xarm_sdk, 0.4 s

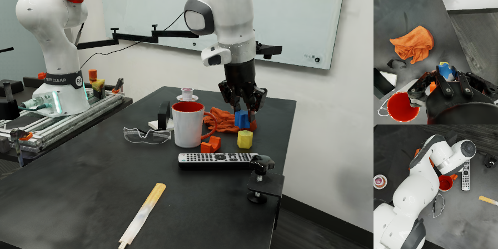R 648 -71 91, 12 24 -96, 90 -44 0, 43. Camera 756 -859 387, -30 87 -38, 94 33 0
arm.set_servo_cartesian([648.0, -71.4, 91.2, 179.9, -15.6, 63.7])
arm.set_gripper_position(413)

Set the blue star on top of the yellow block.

arm.set_servo_cartesian([655.3, -71.2, 77.8, 180.0, -14.7, 62.7])
arm.set_gripper_position(24)
